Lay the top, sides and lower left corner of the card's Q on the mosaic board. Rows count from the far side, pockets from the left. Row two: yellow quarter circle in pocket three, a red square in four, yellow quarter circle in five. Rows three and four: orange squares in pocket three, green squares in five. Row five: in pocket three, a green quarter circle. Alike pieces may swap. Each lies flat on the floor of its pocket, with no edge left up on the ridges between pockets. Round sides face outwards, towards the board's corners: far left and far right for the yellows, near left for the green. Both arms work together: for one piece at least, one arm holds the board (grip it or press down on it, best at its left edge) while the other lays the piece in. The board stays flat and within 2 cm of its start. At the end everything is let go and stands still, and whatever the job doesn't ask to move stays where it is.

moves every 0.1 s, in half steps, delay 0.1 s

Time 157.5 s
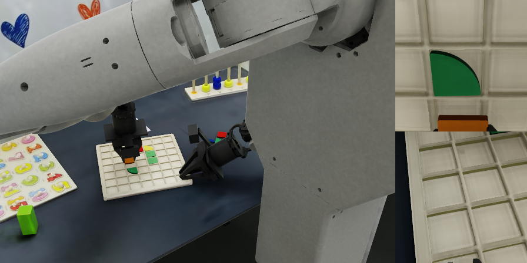C536 R487694468416555494493500600010e638652446 L453693482500600501403500475023e421599385

R506514498 L506508498
R506514498 L504504501
R508514497 L505502502
R506514498 L505502502
R506514498 L504504501
R508514497 L504502501
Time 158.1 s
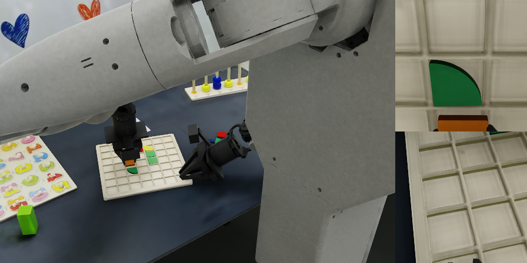C536 R487694468416555494493500600010e638652446 L454694481500600501403501475023e422599385

R508514497
R506514498
R506514498
R508514497
R508514497
R508514497
R506514498
R506514498 L500500500500500500513
R508514497 L500500500500500500513
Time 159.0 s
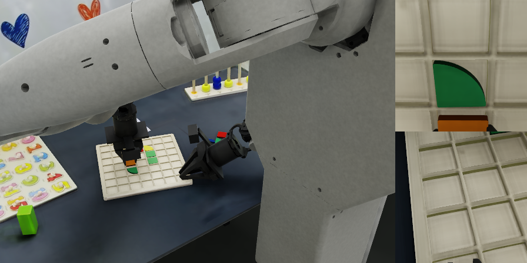C536 R487694468416555494493500600010e638652446 L454694481500600501403501475025e422599385

R506514498 L500500500500500500510
R506514498
R508514497
R506514498
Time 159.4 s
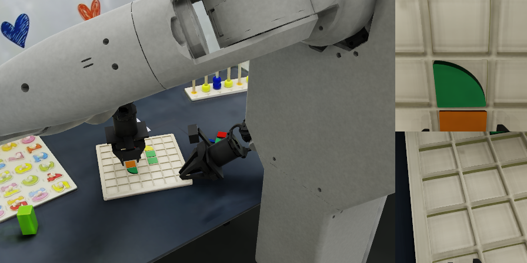C536 R487694468416555494493500600010e638652446 L454694481500600501403501475035e422599385

R506514498
R506514498 L500492500
R506514498 L500484500
R508514497 L501462504
R508514497 L506442504
R508514497 L500454506
R506514498 L492474507
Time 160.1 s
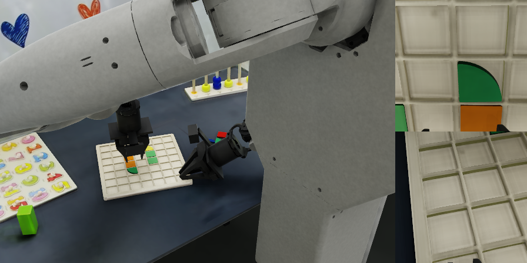C536 R487694468416555494493500600010e638652446 L458687482502600501403502475035e421598385

R506514498 L492494501
R508514497 L495498498
R508514497 L495498498
R506514498 L495498498
R506514498 L495498498
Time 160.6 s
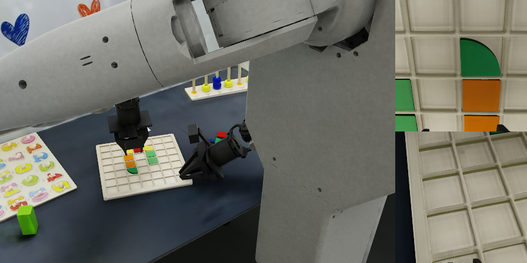C536 R487694468416555494493500600010e638652446 L457686482502600501403502475035e420597385

R506514498
R508514497
R506514498
R506514498
R506514498
R508514497
R508496497 L511480507500500500510
R508478497 L520462514500500500510
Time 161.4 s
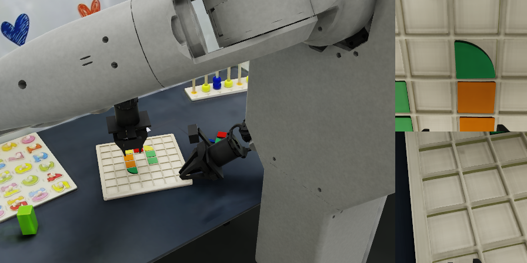C536 R487694468417555494494500600010e638652446 L456686482501600501403501475037e420596385

R523448494 L538430529500500500507
R535418490 L547406539
R556412485 L549412543
R570426482 L540430535
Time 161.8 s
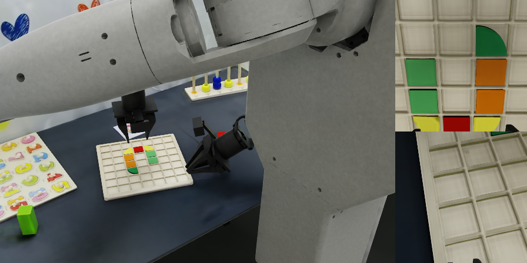C536 R492686467419558495494501600010e643650446 L462674484501600499403500474044e419593388

R557458482 L521466518
R533476484 L508490506
R513482495 L504500501
R508478497
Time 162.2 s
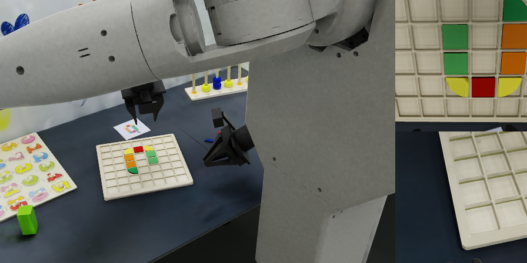C536 R502680465419558494493501600010e653645445 L465667489501600501403501475044e418591393

R509476497
R511480494
R506482498
R500486500
